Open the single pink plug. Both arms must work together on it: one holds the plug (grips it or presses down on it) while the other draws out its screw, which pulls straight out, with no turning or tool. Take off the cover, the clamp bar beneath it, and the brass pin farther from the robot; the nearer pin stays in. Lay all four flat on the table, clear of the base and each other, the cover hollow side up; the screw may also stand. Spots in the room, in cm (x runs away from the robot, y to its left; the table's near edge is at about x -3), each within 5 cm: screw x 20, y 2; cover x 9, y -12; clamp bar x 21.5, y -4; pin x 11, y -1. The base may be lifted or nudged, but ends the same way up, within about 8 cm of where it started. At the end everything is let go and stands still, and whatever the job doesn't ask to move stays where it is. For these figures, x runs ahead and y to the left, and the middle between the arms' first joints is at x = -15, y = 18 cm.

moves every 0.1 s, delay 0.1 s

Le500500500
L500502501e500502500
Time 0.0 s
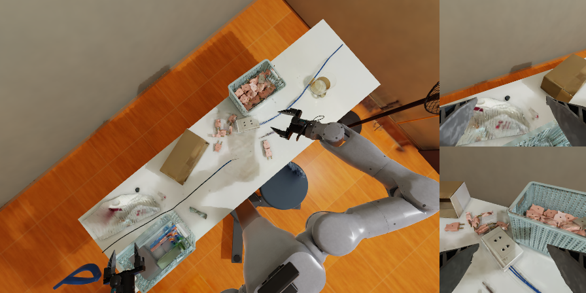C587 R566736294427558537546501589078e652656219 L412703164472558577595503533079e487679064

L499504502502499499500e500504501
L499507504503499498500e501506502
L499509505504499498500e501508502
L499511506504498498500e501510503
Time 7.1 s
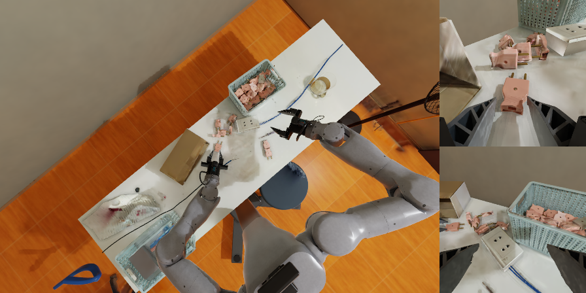C587 R566736294427558537546501589078e652656219 L499783259511550586599501487033e457694160

L501501499500500499488
L500500500500499500488
L499500500500499500494
L500500500500500500494
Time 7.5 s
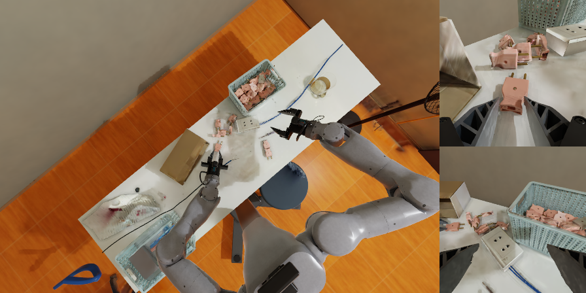C587 R566736294427558537546501589078e652656219 L499783259511550586599500487028e458694160

L501500500500500500494
L500500500500500500504
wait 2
R500500499498504499460 L502500499
R500501499495507499460 L503500499500502500500
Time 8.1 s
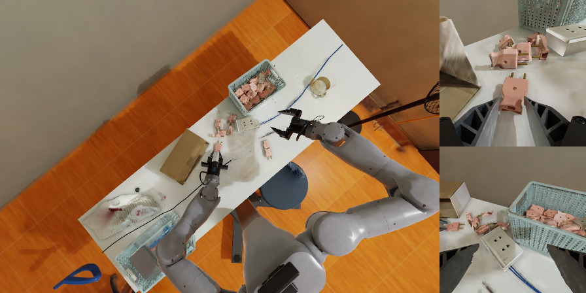C587 R566736294428559537547502588072e652656219 L500783259511550586599500487028e458694160

R498500497492510498460 L505500498
R497501497491514497465 L505500498500503500500
R494500493491514498477 L505500497500504500500
R494502490490514498491 L505500497500504500500
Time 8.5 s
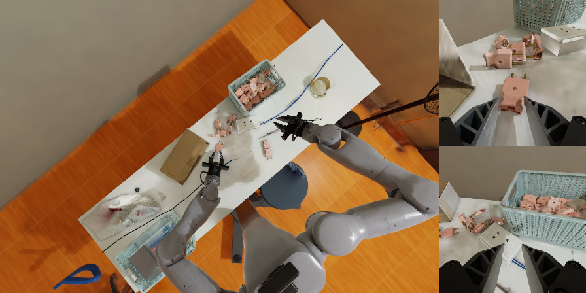C587 R566738293437566542562510578016e652655218 L502783258514550586599500484028e458694160

R494502491490514497500 L505500497500503501500
R492502491491514497500 L506500497500503501500
R491502491491514498500 L506500498499503500500
R491502489490513498500 L506500498499504500500
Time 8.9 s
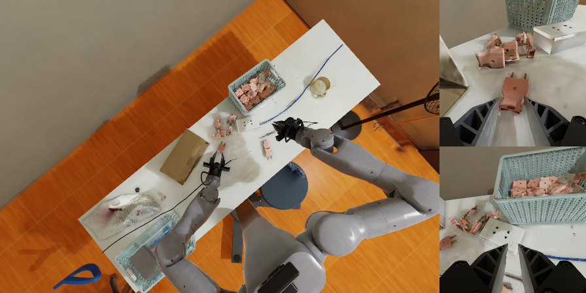C587 R565740290451575544579517559011e652656219 L504783257518550585598500480028e457694160

R492502490490513497500 L506500498500504500500
R491502491491513497500 L506500497500503500500
R491502491491513498500 L506500497500503500500
R491502491491513498500 L507500497500504500500
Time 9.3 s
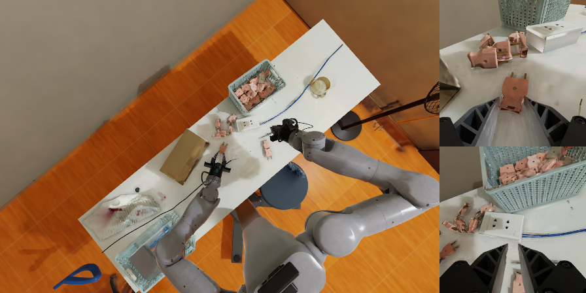C587 R564742286464584541590521538011e650658223 L506783257521550584597500475028e457693160

R493500495495508499500 L504500498
R492499496496506499500 L503500499
R496501496495508498500 L504500499500502501500
R494500496495507499500 L505500498
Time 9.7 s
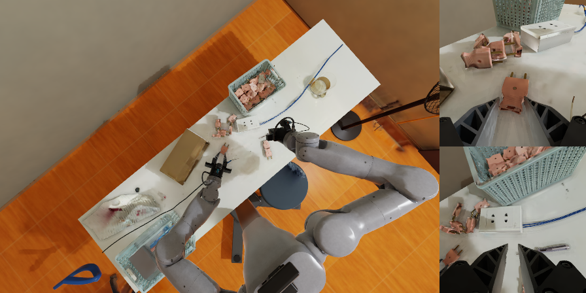C587 R562743283472588538595521522011e648659228 L508783256524550583596500473028e457693161

R495500496496505500500 L503500499
R496500497495508499500 L504500499500502500500
R497501497492512497500 L504500498500503500500
R495500499495508498500 L503500499
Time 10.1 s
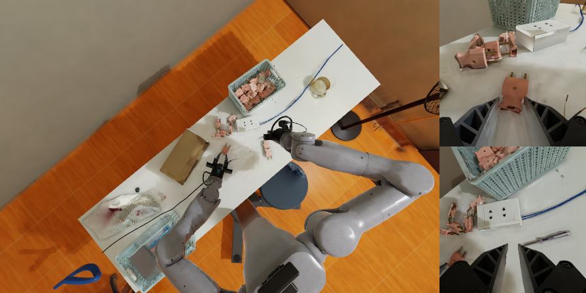C587 R562744281478592533598520508011e645660232 L509783255526550583595500470028e457693161

R495499501497505499500 L501500499
R498500500495507499500 L502500499500502500500
R498499501497505500500
R498498502
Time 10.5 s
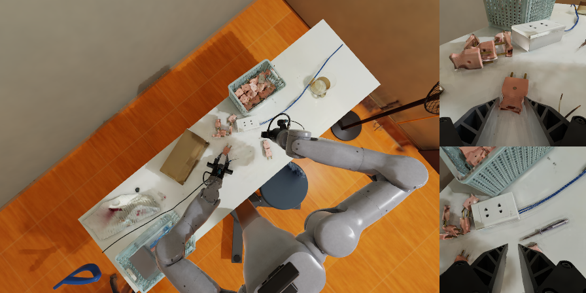C587 R561744281483595528598518497011e643661236 L511783255528550582595499468028e457693161

hold
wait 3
R498501502e497500503
R494504506500502499500e491501511
R488510510499504497500e482503521
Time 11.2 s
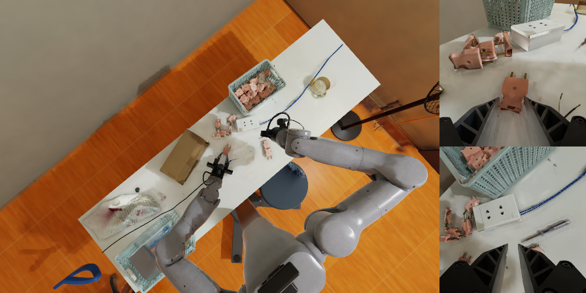C587 R560744282483594529598519496011e641661238 L510783255528550582595500468028e457693161

R479516512499505497500e472506529
R469521511498506497500e463511534
R461526505496508497500e455517535
R453532496495509498500e448524533
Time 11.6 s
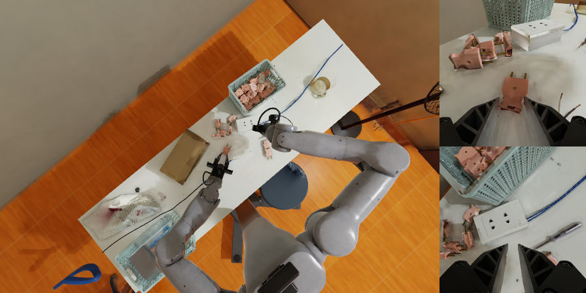C587 R551750287490595528598515485011e630664248 L510783255528550582595500468028e457693161

R447538484493510499500e444530527
R445541472490511499500e442536520
R445542461488511499500e443539512
R449541452487511499500e447540504
